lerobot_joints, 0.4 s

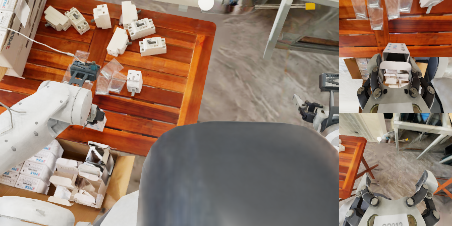R joints -100 -78 94 -127 -77 -4 64, 456 -241 202, 81 12 -57, 14 -99 0, 126. L joints 91 -33 -64 -117 36 34 -72, 327 324 101, 22 3 -97, 0 -100 -3, 66. Camera 31 43 1138, 31 7 -95, 21 -98 0
{"right_j1.pos": -99.8, "right_j2.pos": -78.3, "right_j3.pos": 93.7, "right_j4.pos": -126.7, "right_j5.pos": -77.3, "right_j6.pos": -3.7, "right_j7.pos": 64.1, "right_grip.pos": 100, "left_j1.pos": 90.9, "left_j2.pos": -33.3, "left_j3.pos": -63.9, "left_j4.pos": -117.0, "left_j5.pos": 36.2, "left_j6.pos": 33.6, "left_j7.pos": -71.6, "left_grip.pos": 53}

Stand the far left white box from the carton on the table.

{"right_j1.pos": -99.8, "right_j2.pos": -78.3, "right_j3.pos": 93.7, "right_j4.pos": -126.7, "right_j5.pos": -77.3, "right_j6.pos": -3.7, "right_j7.pos": 64.1, "right_grip.pos": 100, "left_j1.pos": 88.9, "left_j2.pos": -35.1, "left_j3.pos": -60.0, "left_j4.pos": -115.5, "left_j5.pos": 37.3, "left_j6.pos": 34.8, "left_j7.pos": -70.1, "left_grip.pos": 20}
